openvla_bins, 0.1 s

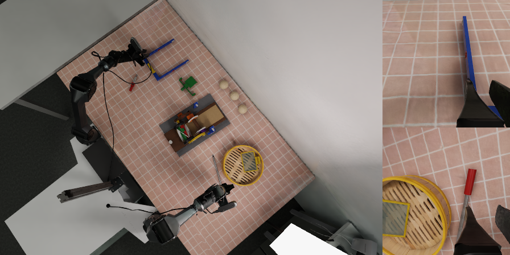R 153 322 1242, 22 20 96, -90 41 12, 33. L -262 -431 1423, 64 -34 69, 56 82 -12, 25. Camera 1400, 0 -14 -99

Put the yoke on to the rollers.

128 128 128 128 128 128 85 128 128 128 128 128 128 60
